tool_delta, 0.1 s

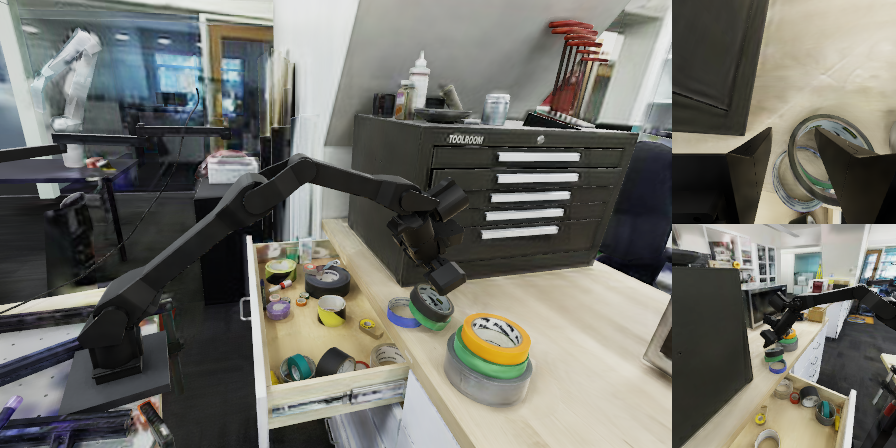R 231 352 655, 43 81 41, 37 25 -89, 40. Camera 459, 2 35 94, 100 -5 0

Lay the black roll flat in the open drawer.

R498500503500499500499
